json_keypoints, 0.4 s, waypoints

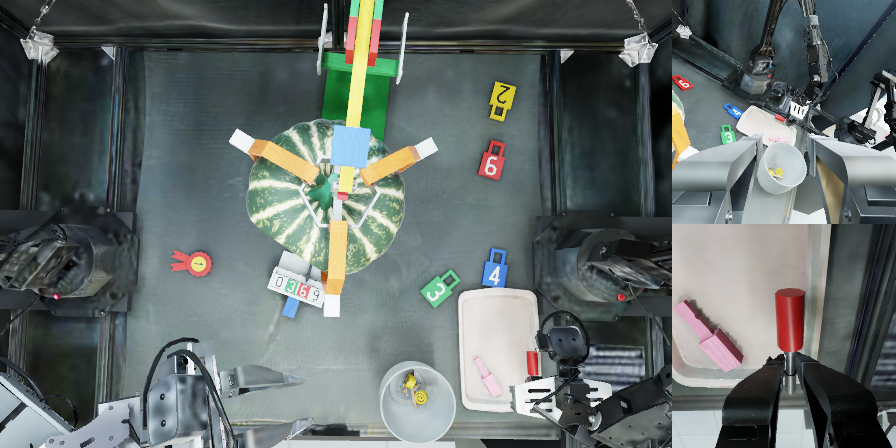R -213 -356 45, 1 1 -100, 2 -100 -1, 7. L -149 37 363, 10 -93 -35, -87 -25 43, 34. Camera 0 -2 853, 9 0 -100, 1 -100 0
{"right": {"points": [-214.1, -357.0, 164.7, -213.6, -343.0, 44.8, -213.1, -369.6, 44.7]}, "left": {"points": [-161.0, 148.9, 404.8, -172.4, 30.1, 374.9, -125.8, 43.7, 351.7]}}

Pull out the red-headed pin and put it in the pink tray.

{"right": {"points": [-213.1, -359.8, 161.2, -211.6, -350.7, 41.1, -211.0, -370.7, 41.3]}, "left": {"points": [-161.2, 148.7, 405.0, -172.7, 30.0, 374.9, -125.8, 43.7, 351.6]}}
